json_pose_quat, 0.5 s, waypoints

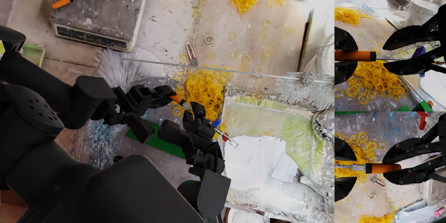R 323 76 194, 44 51 -74, 83 7 55, 29. L 312 158 196, 68 -35 -64, -70 -6 -71, 20. Camera 144 18 1229, 12 11 -99, 67 -74 0
{"right": {"position": [0.323, 0.076, 0.194], "rotation": [0.018, 0.578, 0.732, 0.361], "gripper": 0.029}, "left": {"position": [0.312, 0.158, 0.196], "rotation": [0.149, -0.611, 0.670, -0.394], "gripper": 0.020}}

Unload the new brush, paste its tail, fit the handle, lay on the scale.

{"right": {"position": [0.309, 0.057, 0.208], "rotation": [0.013, 0.583, 0.727, 0.362], "gripper": 0.030}, "left": {"gripper": 0.000}}
